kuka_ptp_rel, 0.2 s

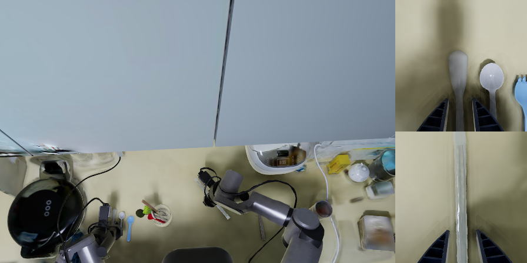R joints -54 -45 58 -96 125 -72 113, 406 -113 29, 21 15 -97, 59 -81 0, 28. L joints -8 79 -46 -125 18 48 23, 319 316 15, 50 -3 -86, -5 -100 0, 25. Camera 70 -25 1315, 46 -3 -89, -6 -100 0

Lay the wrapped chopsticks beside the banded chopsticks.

L: PTP_REL {A1 1.98, A2 4.36, A3 1.39, A4 -5.22, A5 -0.15, A6 0.90, A7 -2.82}
L: GRIP(25.5)
